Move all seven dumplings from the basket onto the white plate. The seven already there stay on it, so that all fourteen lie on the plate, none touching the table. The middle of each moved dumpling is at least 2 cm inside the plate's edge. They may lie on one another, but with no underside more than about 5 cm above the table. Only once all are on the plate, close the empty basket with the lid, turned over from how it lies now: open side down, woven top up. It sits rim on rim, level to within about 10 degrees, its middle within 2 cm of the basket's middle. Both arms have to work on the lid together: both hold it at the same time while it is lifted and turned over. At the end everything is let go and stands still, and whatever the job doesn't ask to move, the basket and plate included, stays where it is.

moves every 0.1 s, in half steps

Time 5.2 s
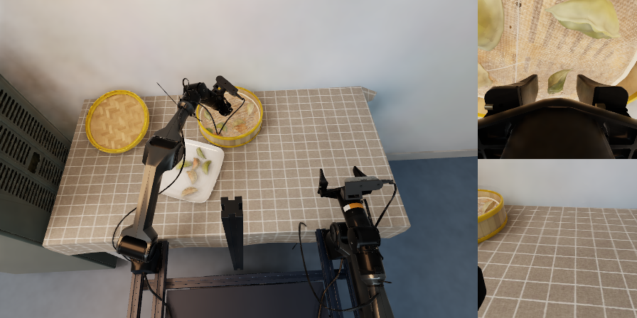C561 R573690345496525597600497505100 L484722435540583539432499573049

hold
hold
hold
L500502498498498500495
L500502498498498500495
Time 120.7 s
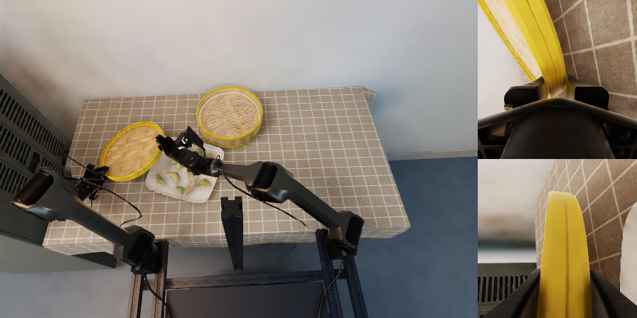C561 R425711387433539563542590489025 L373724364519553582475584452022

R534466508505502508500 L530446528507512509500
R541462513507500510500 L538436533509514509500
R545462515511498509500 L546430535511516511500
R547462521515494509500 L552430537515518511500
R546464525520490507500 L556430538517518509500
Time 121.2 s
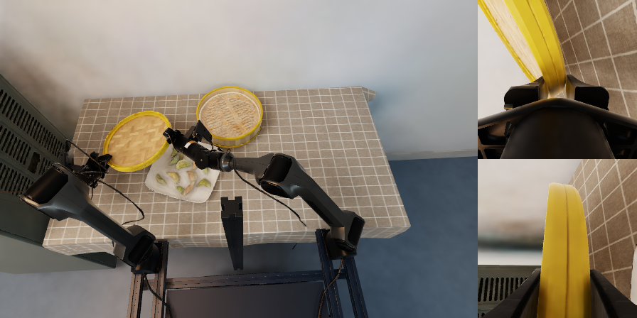C561 R433703390429532563536593494025 L380713371523550584466585459022

R546468531522484507500 L562432538521520509500
R546470533524480506500 L564430538523520512500
R548474535526474506500 L568430540525522514500
R548478535528470504500 L569428543527524518500
R554482540532464504500 L579426547529526522500
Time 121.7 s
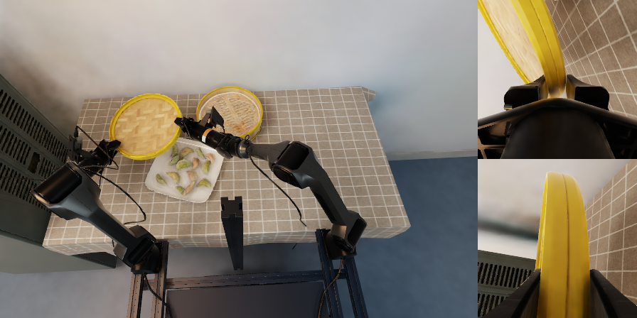C561 R444695398419518556531594514025 L391702379529542586455585474022

R557482544536460504500 L587424550532530524500
R559486546540458503500 L593426554534536530500
R557492546544456503500 L593430556536540536500
R551496545546456501500 L588436558535542542500
R545496541550458499500 L586440558537544545500
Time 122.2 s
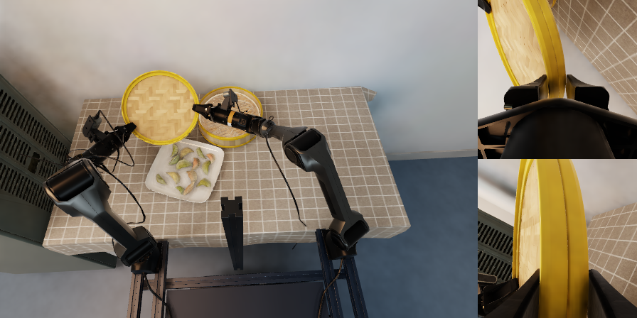C561 R458693412407505536523585548023 L406691391540533585435576502022

R542492537550464497504 L581450555535544546500
R538488531552468497500 L575458555533544544500
R534484526554474496500 L567470552531542542500
R533488522557478492504 L563480550529540544500
R533494522559482488500 L561486548531540546500
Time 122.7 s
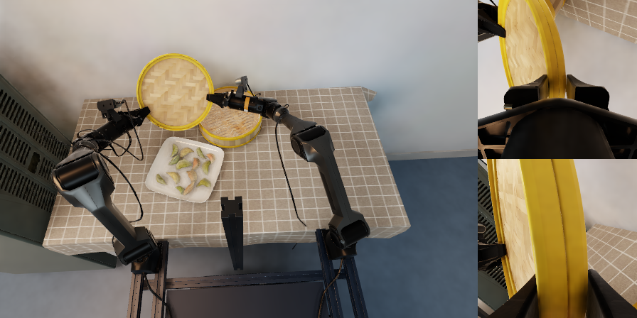C561 R470691423403498523517564575022 L417684403554528580421550535022

R533496522559486486500 L563488548531542546500
R533502522557490484500 L561490548533542548500
R531506522555494482500 L561490546537542550500
R531508524555498482500 L563494544539542551500
R530510526555500482500 L565496542541540549500
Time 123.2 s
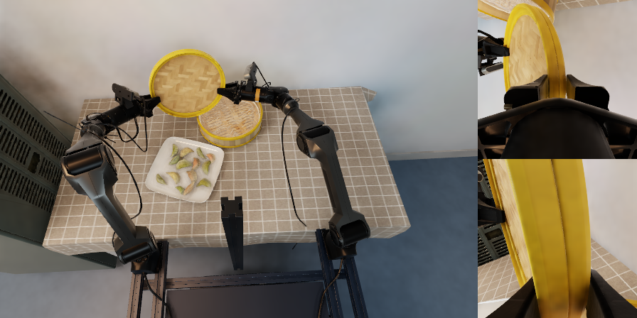C561 R479690430402502520520529594022 L426683415563528572423518561022

R532508526557502484500 L566502538543540549500
R532506524557502484500 L566506536543540549500
R533506522557502484500 L566508534545538547500
R531506522559502484500 L566510530547538547500
R531506518561502484500 L562512528547536545500
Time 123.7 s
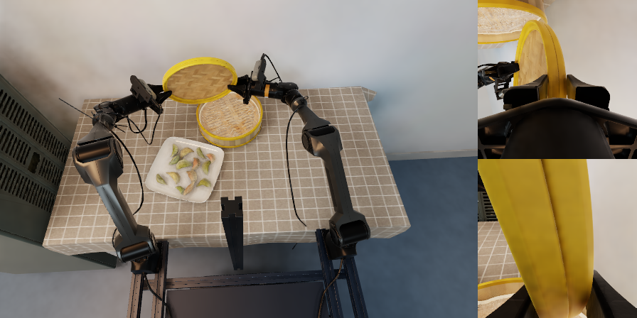C561 R489692438403505526525491596023 L435684425570527566438478575023

R529506514563500484500 L560514528549536543500
R529506510563500482500 L558516526549536543500
R530508508565498482500 L559516522551534541500
R530508504565498480500 L559518518552534539500
R528510498565496480500 L559518516552534539500
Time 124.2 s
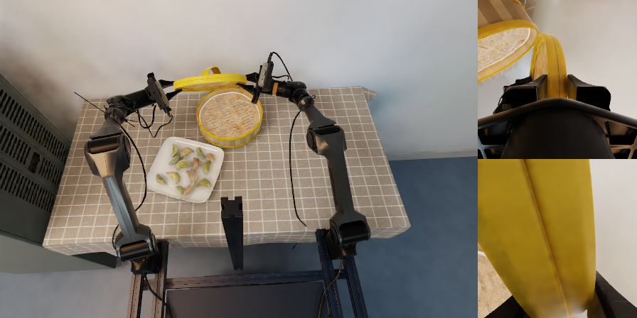C561 R497693442405505531525452584023 L443688432575526561462442572024

R528512494566496478500 L561516514554534538500
R529508492568494476500 L559514510554534538504
R529504488568494476500 L558516508556534538500
R527500484568492474500 L553516509556530536500
R524504477566492472504 L548518509556528536500
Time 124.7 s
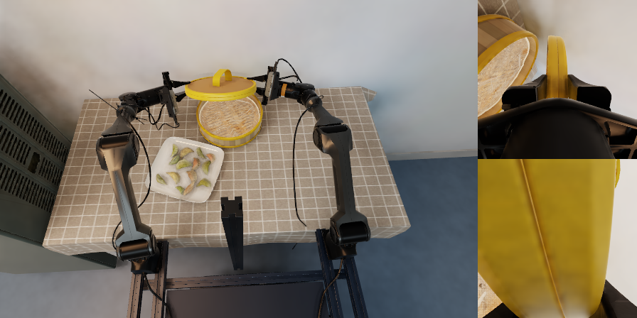C561 R506696444407508535514419557024 L452692436581523554491414551025

R520508473566494472500 L545518511556524536500
R518512469562496472500 L541520511554522534500
R516512469560498474500 L539524511554520532500
R514512473556500478500 L535524512554516528500
R510510475553502479500 L529526514554512530500
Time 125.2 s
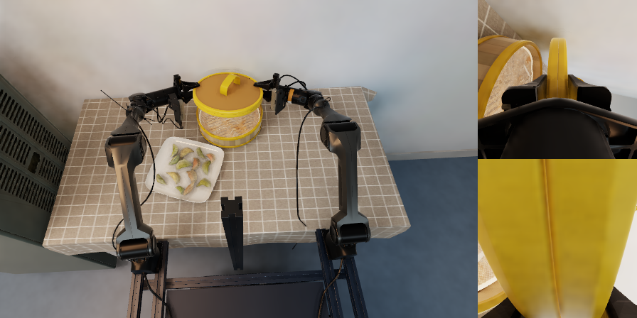C561 R513700440409511540498403523025 L459697438585519549510403520025

R504512474547504479500 L523524514550508527500
R500514474541504481500 L521522515546506525500
R496512476535502482500 L517518515543504521500
R493512480531502482500 L515514513539502519500
R489508483521500487500 L511506511527502514500
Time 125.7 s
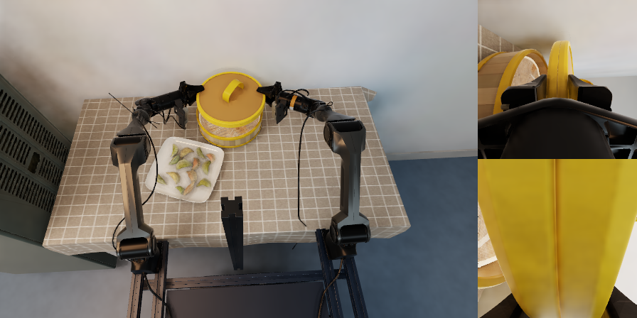C561 R516702436412511547488401502026 L462701439586515549519402495026

R487506489515498491500 L507502509519500513500
R485504491508496495500 L505498508511498511504
R482502493506496494500 L505498508509498511500
R482502493504496496500 L505498508509498509500
R482502493504496496500 L503498508509498509500
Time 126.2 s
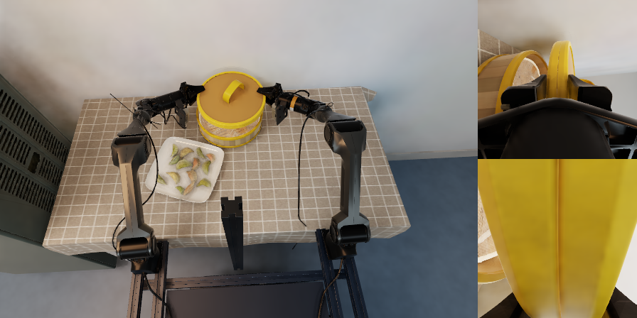C561 R516702436413511548486401498026 L462702439586514549520402492026

R484504493504496496500 L504498506507498509500
R484502493 L504500506505498508500
R486502493500496498504 L506498504506500506500
R488502493 L506498502504500504500
R488500493 L506498500
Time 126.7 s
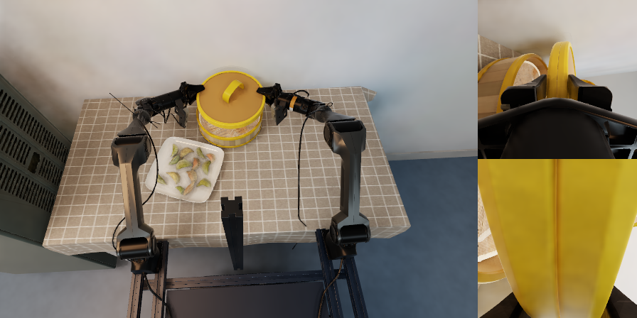C561 R516702436413511548485401497026 L462701440585514550522403489026

R490500493 L506500498
R490500493 L506500498
R492500493 L506500498
R492500495 L506502498
R492500495 L506502498
R492498495 L506502496
R491510487498496500508 L498514494496502500508
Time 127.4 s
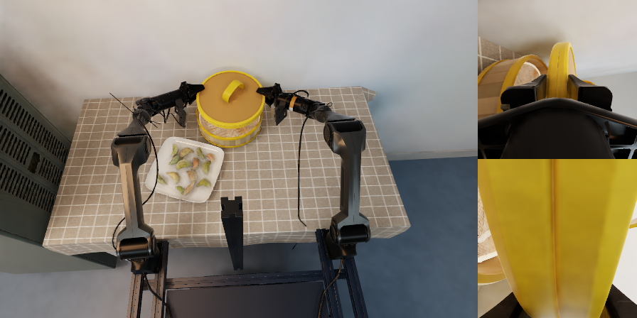C561 R516703436413512548485401497026 L462701440585515551524403489026

R487522481496496500500 L493526490494502498500
R486530475494498500500 L489536485492502495500
R488532475494498500500 L485542481489502491500
R491524481 L485536483487502489500
R493514486496498502500 L487526485489502489500
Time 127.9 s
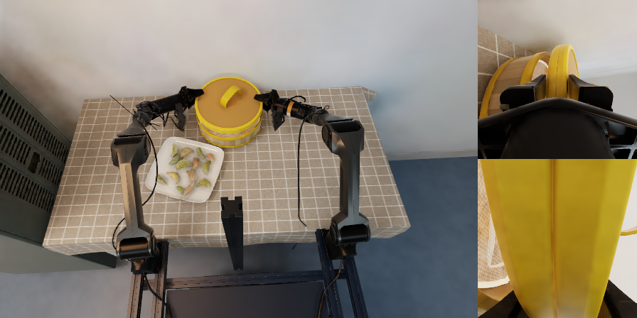C561 R514708432413516546482402501027 L460707439584518551527404490027

R497506492 L491516489491502489514
R498502494 L493510490491502489508
L493506490489502487500
R516500505496504506500 L493498491489500483500
R522500507494506506500 L495494492489500483500
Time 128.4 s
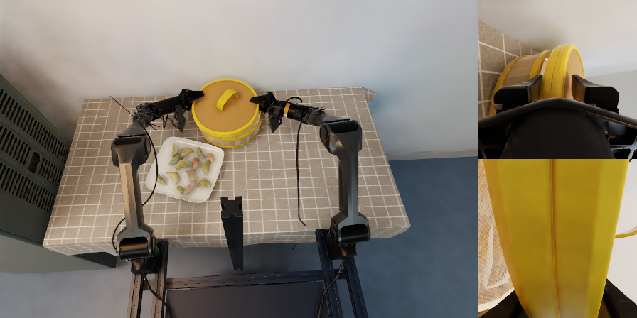C561 R510709430412517544481402498026 L460710439584520551530405489036

R522500507494506506500 L495494492489500483500
R522500507494506506500 L495494492491502485500
R517500509496506506500 L488496493492502493500
R515500509498504504500 L484498497496500502500
R511498511 L478500503499498510500
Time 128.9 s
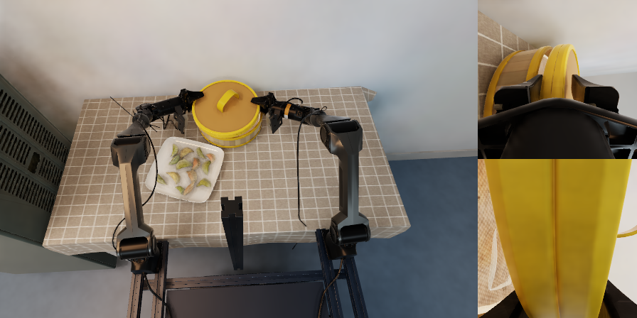C561 R511709429411516543482402499026 L460709437585518549525403493036

R511498511 L472500504501498514500
R509498509498504502514 L458500505503498514500
R507498509500504500510 L441500508503496514500
R512500507499504486500 L431482508501490510500
R518512505498504468500 L430466503501484508500
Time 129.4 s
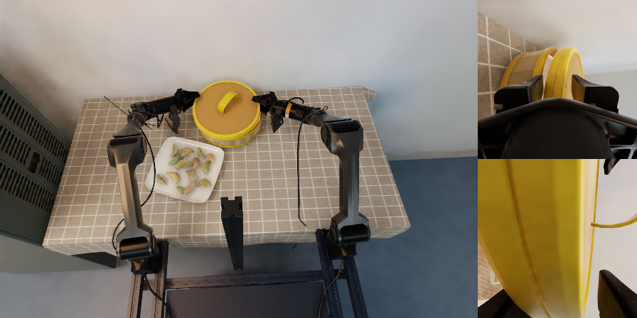C561 R512709430412518544480402501036 L455708437585523548530405492036

R530510502499502458500 L433450488500476506500
R538508498499500454500 L434446474500470504500
R550502495498500462500 L426446461500460504500
R558500496500500472500 L419446453500454506500
R542500497501500482500 L434468472500464506500
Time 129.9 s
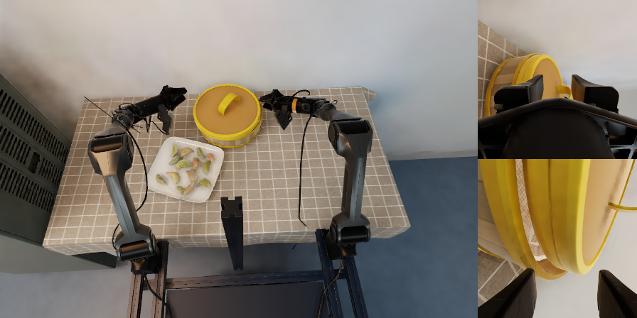C561 R521710430419539544458409502036 L445693428575522563530405497036

R522504495501500490500 L452490493500478506500
R504504494 L468510506498488506500
R496504494 L474518506496490506500
R496502494 L474518506496490506500
R496502494 L474518506496490506500
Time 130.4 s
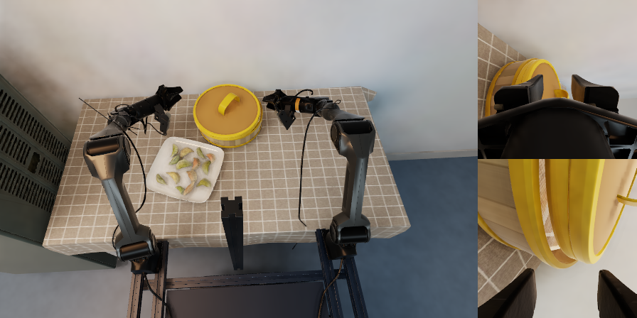C561 R523710430420541544456410503036 L442692427571522567531405499036

R496502496 L480514505498494506500
R496500498 L488508503
L496504502
hold
hold
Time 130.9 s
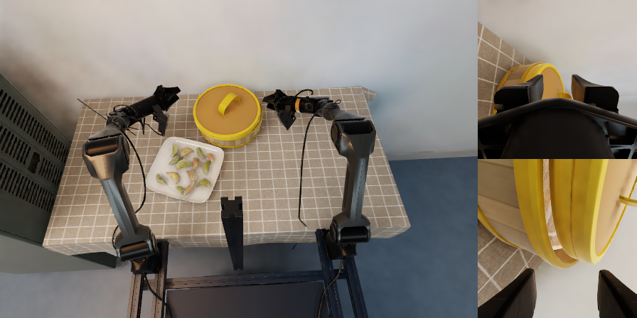C561 R524710430421542545454411502036 L440693428569524568532405500036

hold
hold
hold
hold
hold
R514484497500506500500
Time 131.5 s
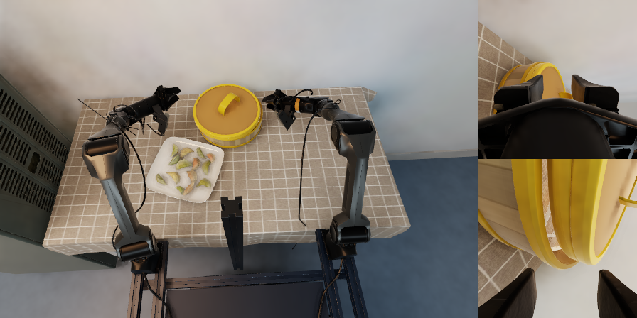C561 R524710430421542545454411502036 L440693428569524568533406500036

R528466496500510500500
R541450483500520500500
R554442473500526502500
R565436462500534502500
R569430454500540502500
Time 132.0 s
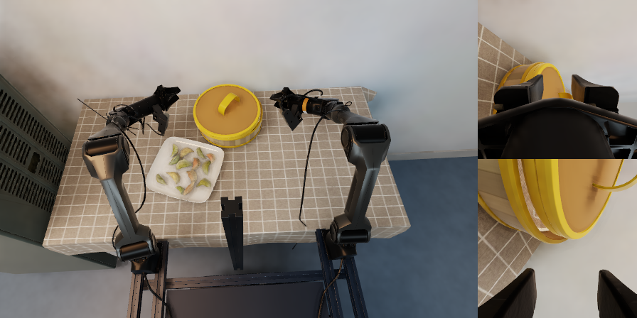C561 R530700424427543553454411508036 L440693428569524568533406500036

R550452471502530502500
R529474490502516502500
R516494503502508500500
R512502505
R510500505
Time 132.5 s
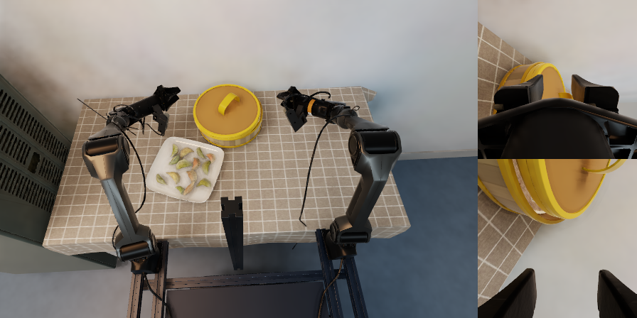C561 R535694420434542562456411513036 L440693428569524568533406500036

R508500505
R506500504
R506500502
hold
hold
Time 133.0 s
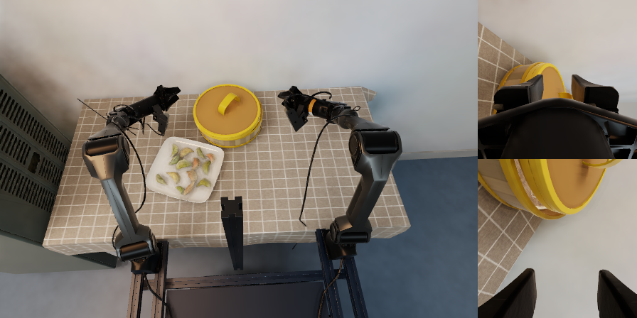C561 R536694421434542563456411513036 L440693428569524568533406500036

hold
hold
hold
hold
hold
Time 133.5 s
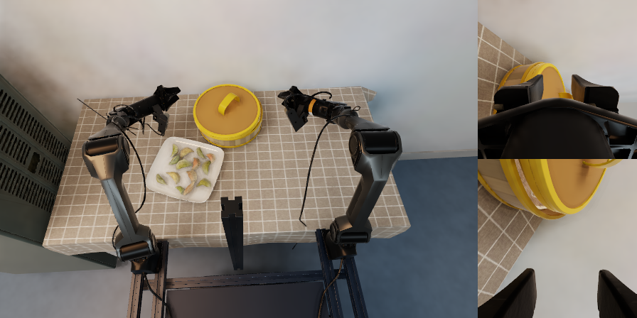C561 R536694421434542563456411513036 L440693428569524568533406500036

hold
hold
hold
hold
hold
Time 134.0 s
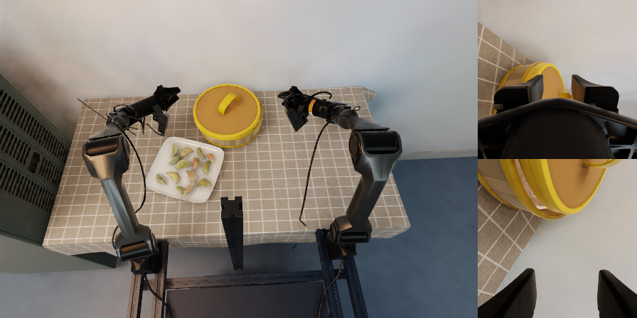C561 R536694421434542563456411513036 L440693428569524568533406500036

hold
hold
hold
hold
hold
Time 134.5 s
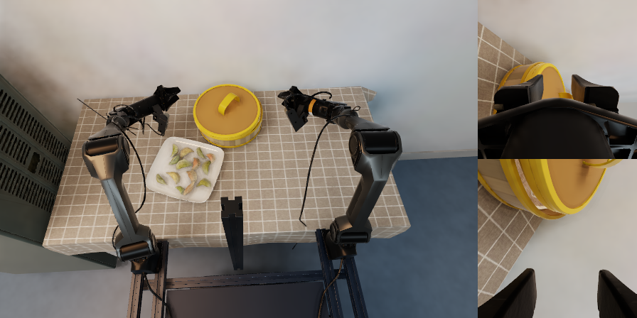C561 R536694421434542563456411513036 L440693428569524568533406500036

done
